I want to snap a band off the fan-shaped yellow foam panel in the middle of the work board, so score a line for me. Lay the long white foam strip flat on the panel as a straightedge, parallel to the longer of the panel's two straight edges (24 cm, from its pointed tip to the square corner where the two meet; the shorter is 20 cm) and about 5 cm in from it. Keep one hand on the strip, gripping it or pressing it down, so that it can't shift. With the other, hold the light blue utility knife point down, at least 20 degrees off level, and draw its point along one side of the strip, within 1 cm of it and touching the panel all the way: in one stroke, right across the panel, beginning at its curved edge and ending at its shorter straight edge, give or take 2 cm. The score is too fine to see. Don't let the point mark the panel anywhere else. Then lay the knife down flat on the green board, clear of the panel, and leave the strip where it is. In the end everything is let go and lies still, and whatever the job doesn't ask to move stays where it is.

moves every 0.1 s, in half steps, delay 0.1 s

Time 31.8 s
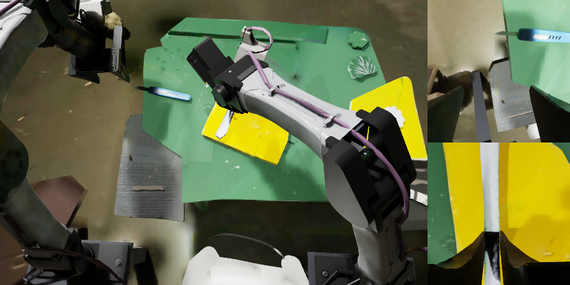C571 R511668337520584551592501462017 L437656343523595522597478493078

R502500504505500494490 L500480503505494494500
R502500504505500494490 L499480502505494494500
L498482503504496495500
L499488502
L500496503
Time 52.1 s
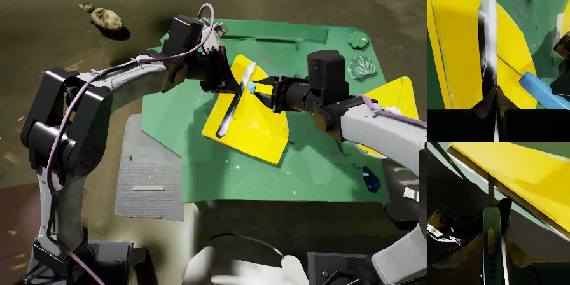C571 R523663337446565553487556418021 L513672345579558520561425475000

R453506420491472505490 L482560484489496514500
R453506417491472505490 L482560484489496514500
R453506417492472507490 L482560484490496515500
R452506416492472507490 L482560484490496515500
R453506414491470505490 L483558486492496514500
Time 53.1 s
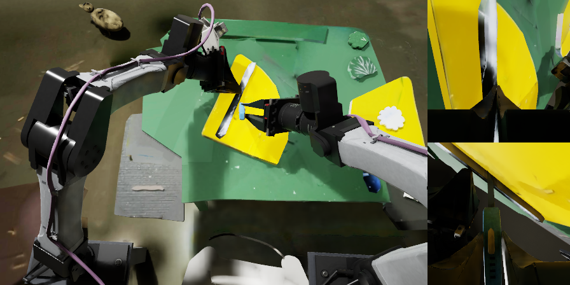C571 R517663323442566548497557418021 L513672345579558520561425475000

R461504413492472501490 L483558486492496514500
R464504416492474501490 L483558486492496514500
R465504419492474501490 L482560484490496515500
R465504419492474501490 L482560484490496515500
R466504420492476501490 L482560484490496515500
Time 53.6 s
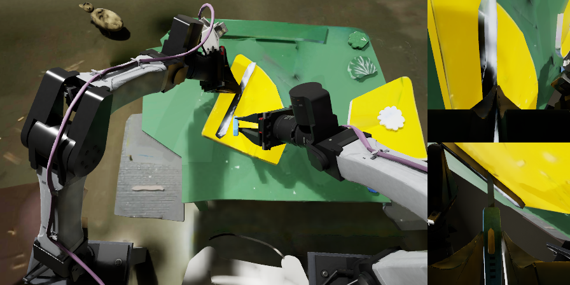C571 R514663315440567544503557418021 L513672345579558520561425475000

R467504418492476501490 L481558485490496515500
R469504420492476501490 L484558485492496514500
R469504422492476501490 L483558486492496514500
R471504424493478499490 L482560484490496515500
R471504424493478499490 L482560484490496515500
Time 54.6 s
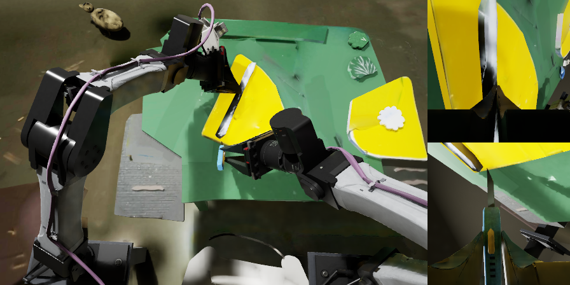C571 R506664296437571532519554418021 L513672345579558520561425475000

R514426470502494507490 L493524489495498506500
R519394492519488508490 L495510491496498505500
R526384505530478504490 L497494495500498503500
R531382522542470502490 L497472498504498501500
R532378533550464504490 L498450499508498499500
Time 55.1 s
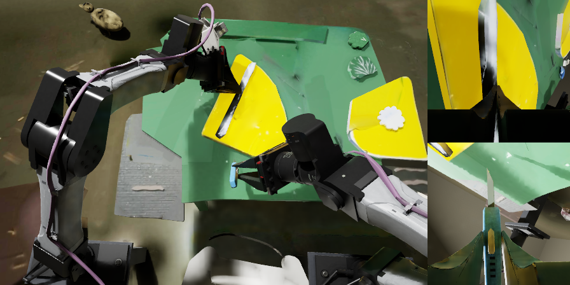C571 R513658288441577525528549417021 L513672345579558520561425475000

R519402525542470505490 L498450499508498499500
R502426514532476508490 L498452499508498499500
R491442508523484510490 L500452500510498497500
R491446508518490509490 L498452499510498497500
R491446511515494510490 L498454499508498499500
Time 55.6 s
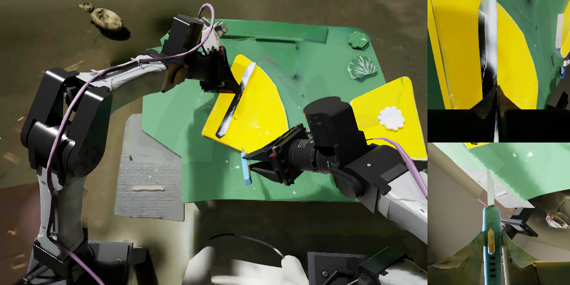C571 R517650291439574527538558428021 L513672345579558520562425475000

R493446512515494510490 L498454499508498499500
R493454512513496510490 L500454503508498496500
R495472506508498506490 L502458504508500496500
R497488500 L503464505507500495500
R499494502 L503476502
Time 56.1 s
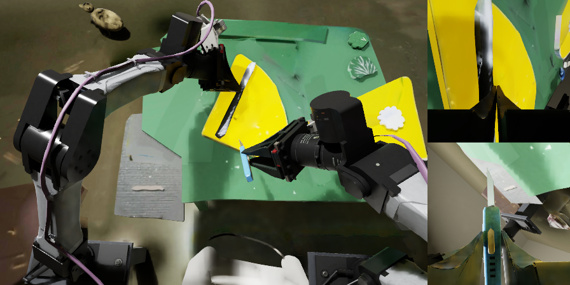C571 R516644293435570530537564433021 L513668345578559523563427474000

R499496502 L502490501
R499498502
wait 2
R498502503508492496490 L502470501504502495500
R498508503516484492490 L503442502511502493500
R495514503527476488490 L498430503516500500514
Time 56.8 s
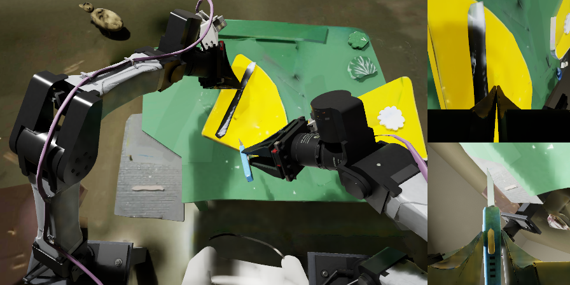C571 R516643293435569531538565435021 L513665345578557524562427473000

R496524502532470482490 L490430503519498508513
R499532502535468479490 L482454501519496518526
R499538502536466477490 L479474504519494525516
R497538500537466476490 L477486507521492529524
R498544499535466474490 L476484511522492530516
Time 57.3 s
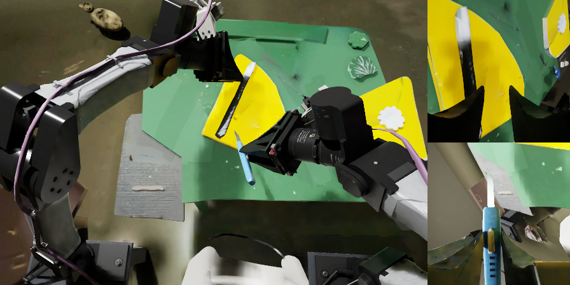C571 R515643295433566534552575459021 L510655344574560530567433468032

R500546500535466474490 L474478513525492530524
R500546500535466474490 L475474516525492530516
R501548498535466474490 L474470517525490530524
R501550496535466474490 L475470519525490530517
R504552495535466472490 L477466523526492528520
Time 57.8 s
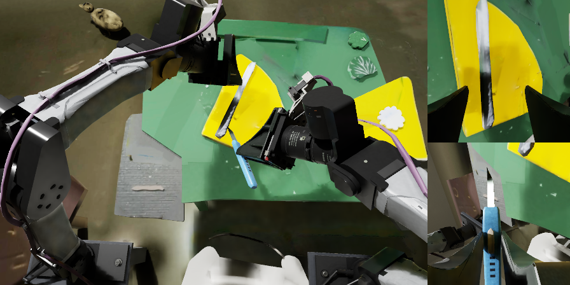C571 R512644297432563537565575492021 L505653342560570538580451465071

R506558492533466470490 L479464524526492525512
R506560492533468470490 L484468523520494516506
R506560492534468473490 L491474521515496510500
R507566491532468472490 L495480519511496506500
R510570487529468469490 L500482516508498503500
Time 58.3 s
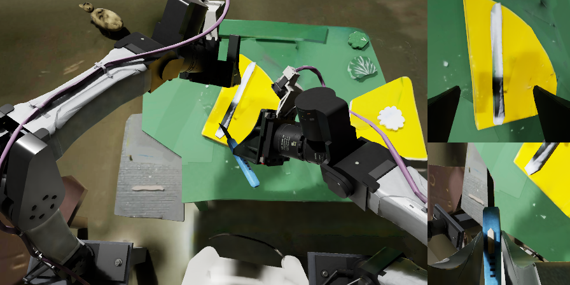C571 R510644299430560539570567523021 L502651343551573545585463463087

R510572487530468468490 L502482514506498502500
R510568487532466469490 L503480512506498502500
R511568489532468469490 L504484511
R513568487532468469490 L502494507
R511568486532468469490
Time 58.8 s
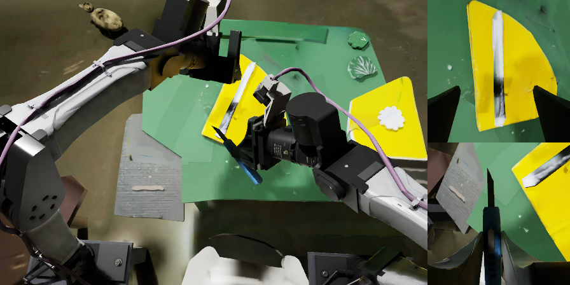C571 R508647299429558539569547555021 L502648344550572548586465463087

R511570486532468469490
R513570487532468469490
R514570488532468469490
R513568487532468469490 L500504500
R513568487532468469490 L500504500
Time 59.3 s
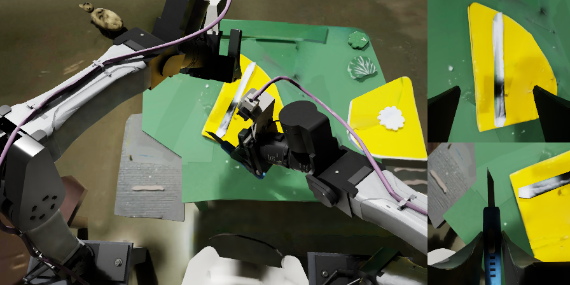C571 R505650299427556539559522578021 L502648345549572548586466463087

R513568487532468469490 L500504500
R513568487532468469490 L500504500
R518582481519474469490 L500504500
R522594479506480469490 L500504500
R523588477497488475490 L500504500
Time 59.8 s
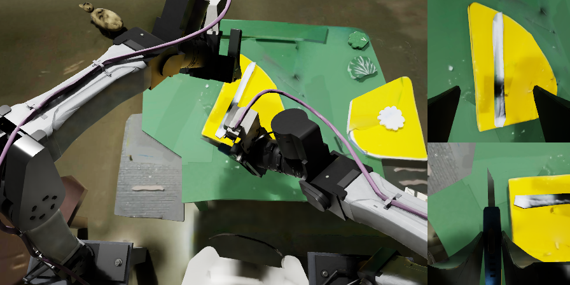C571 R504653298426555538545499589021 L502648345549572548586466463087

R523582477492494478490 L500504500
R521574476489496481490 L500504500
R521574473486498482490 L500504500
R521568473487500484490 L500504500
R520560475488500486490 L500504500
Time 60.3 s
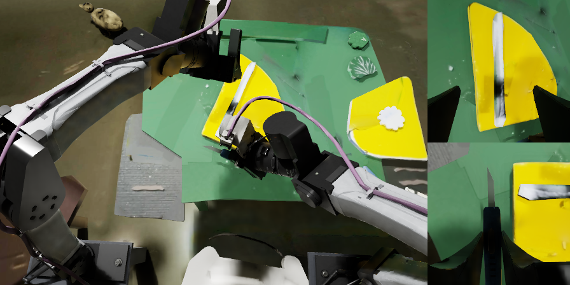C571 R504662297429562534540496592021 L502648345549572548586466463087

R520560475488500486490 L500504500
R521560473487500484490 L500504500
R521560473487500484490 L500504500
R521560473488500486490 L500504500
R520554475490500487490 L500504500
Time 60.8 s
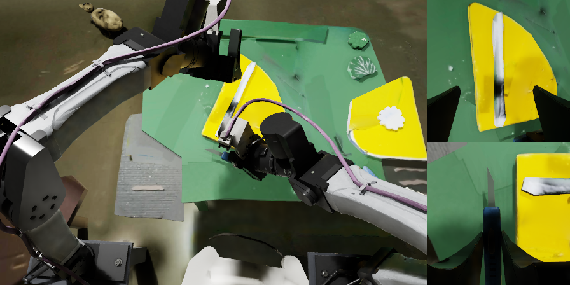C571 R505666297431565532539497592021 L502648345549572548586466463087

R520548475490500487490 L500504500
R520544475491500488490 L500504500
R519544476491500488490
R519544476491500488490
R519544476491500488490
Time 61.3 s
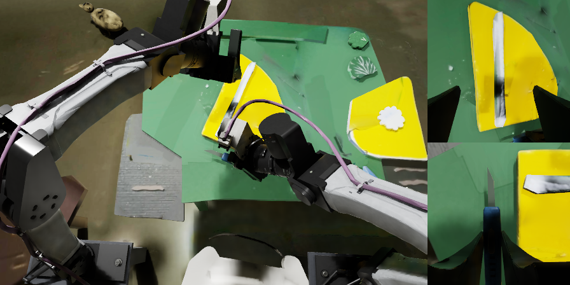C571 R505667297431566531539498592021 L502648345549572548586466463087

R519536479492502491490
R513522487497502495490
R507510495
hold
hold
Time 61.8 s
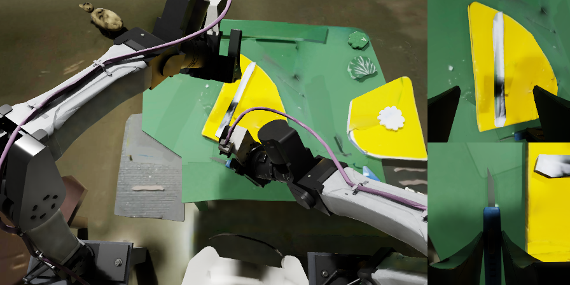C571 R507672294434570529539499592021 L502648345549572548586466463087

hold
R501502498498500499520
R501502498498500499520
R498482503505500504517
R492460507508500509500
R489426511518500516516
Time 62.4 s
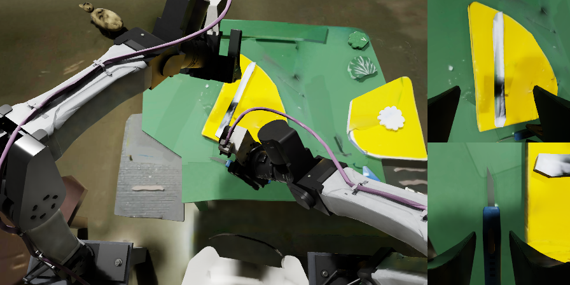C571 R507672294435570529540498592040 L502648345549572548586466463087

R484396518525500523516
R485382516529500525527
R487382513527500524518
R492418507519500518510
R496452505510500510500
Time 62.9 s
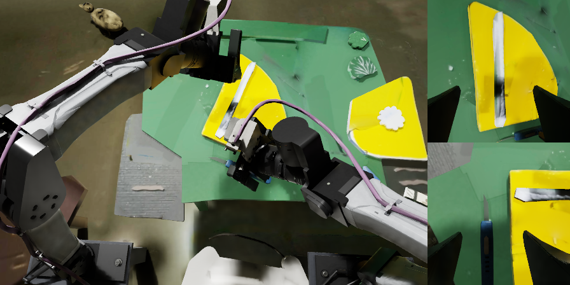C571 R505655296426555539540490591073 L502648345549572548586466463087

R498478503503498505500
R499482502
R499482502
R498482503
R497482500
R497484500
R497488500
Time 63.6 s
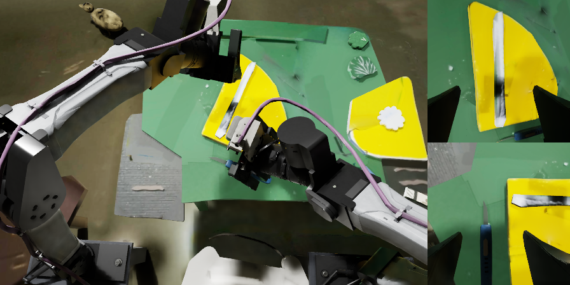C571 R505651296425553540540489591073 L502648345549572548586466463087

R496492502
R498494503
R498494503
R498494503
R498494503
R498494503
R498494503
R498494503
R499494504
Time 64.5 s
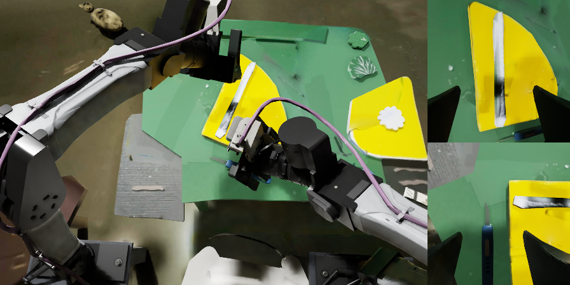C571 R505651296424552539539489591073 L502648345549572548586466463087

R500496503
hold
hold
hold
hold
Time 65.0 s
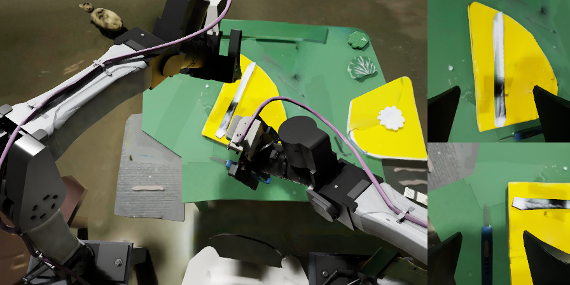C571 R505650296424552539539489591073 L502648345549572548586466463087

hold
hold
hold
hold
hold
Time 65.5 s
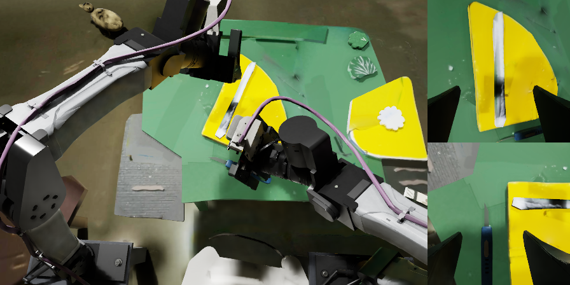C571 R505650296424552539540489591073 L502648345549572548586466463087

hold
hold
hold
hold
hold
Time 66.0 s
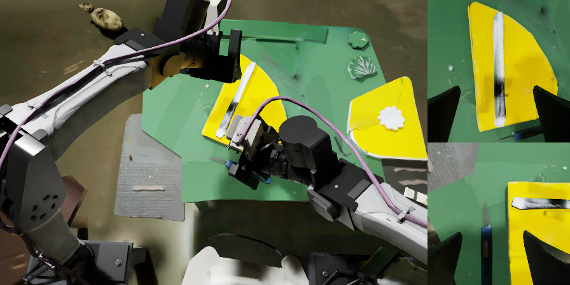C571 R505650296424552539540489591073 L502648345549572548586466463087

done
